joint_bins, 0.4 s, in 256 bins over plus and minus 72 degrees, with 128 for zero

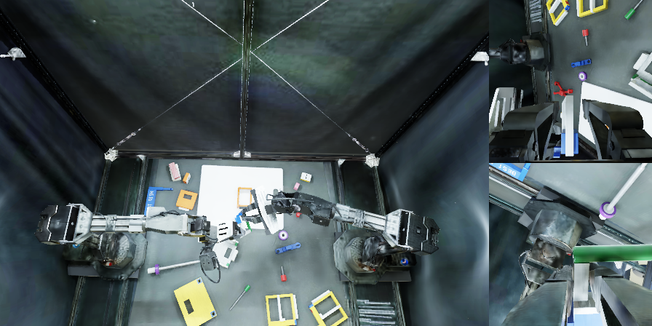R joints -18 -7 15 19 40 124, 89 -2 263, 0 70 -72, -87 -36 -34, 9. L joints 3 -9 15 -2 38 92, 28 7 269, 1 -70 -72, -2 72 -70, 29. Camera -177 10 1254, 42 -2 -91, 2 -100 3

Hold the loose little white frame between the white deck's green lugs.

128 128 128 128 128 128 0 128 128 128 127 128 129 0
